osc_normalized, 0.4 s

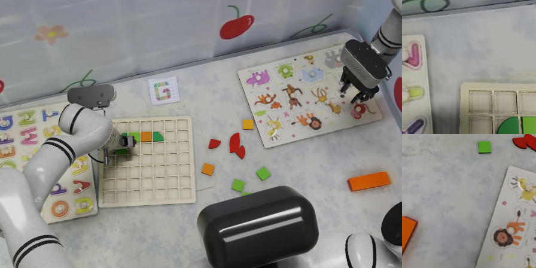R 374 -380 132, -6 16 -98, 94 35 0, 30. L 439 155 22, 21 -12 -97, -21 -97 8, 31. Camera -47 97 1212, 36 -11 -93, -28 -96 0

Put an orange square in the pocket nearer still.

[0.000, 0.000, 0.000, 0.000, 0.000, 0.000, 0.06, -0.012, -0.010, 0.073, 0.002, -0.003, -0.008, -0.13]
